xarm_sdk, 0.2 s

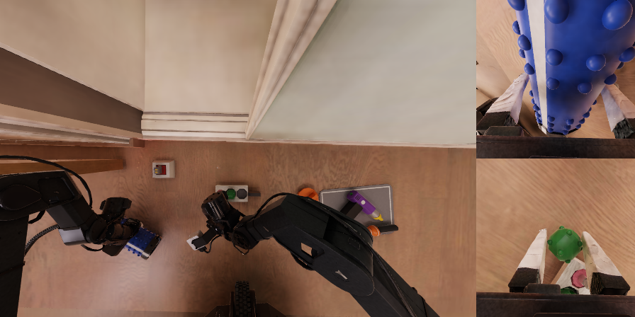R 130 119 70, -14 50 -86, 85 50 15, 39. L 41 419 64, -54 20 -82, 72 -40 -57, 77. Camera 357 7 605, -3 0 -100, -1 -100 0
right.set_servo_cartesian([130.2, 119.2, 69.7, 169.8, -29.6, 125.8])
right.set_gripper_position(326)
left.set_servo_cartesian([41.0, 419.1, 64.1, -145.1, 4.4, 63.6])
left.set_gripper_position(652)

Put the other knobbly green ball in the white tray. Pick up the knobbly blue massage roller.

right.set_servo_cartesian([154.1, 85.0, 86.4, 172.5, -28.8, 122.4])
right.set_gripper_position(0)
left.set_servo_cartesian([68.0, 393.8, 75.6, -144.9, 4.0, 67.5])
left.set_gripper_position(312)
